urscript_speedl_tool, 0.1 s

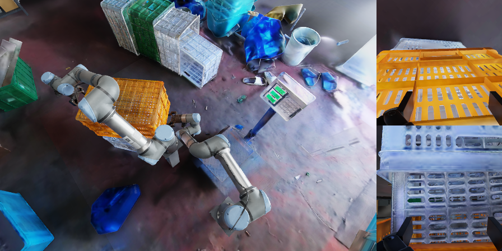R -204 1463 720, -91 38 13, -14 -2 -99, 88. L -811 1190 757, 18 98 10, 12 -12 98, 87. Camera 1814, 0 91 41, 100 0 0

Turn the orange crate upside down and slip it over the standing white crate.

speedl(in_tool([0.021, 0.002, 0.014, 0.00, 0.00, 0.00]), a=5) # right
rq_move(0) # right
speedl(in_tool([0.005, -0.003, 0.024, 0.00, 0.00, 0.00]), a=5) # left
rq_move(1) # left
